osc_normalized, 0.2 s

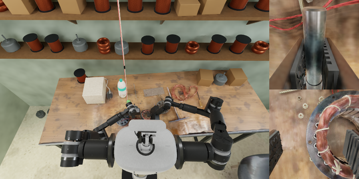R 377 -66 106, 2 45 -89, 100 -3 1, 56. L 438 73 38, 11 -14 -98, -1 99 -15, 12. Camera -178 43 1380, 57 2 -82, 2 -100 -1

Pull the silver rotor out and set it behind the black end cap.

[0.000, 0.010, -0.030, -0.057, 0.001, 0.000, -0.40, 0.006, 0.001, 0.000, 0.006, -0.002, 0.009, 0.37]
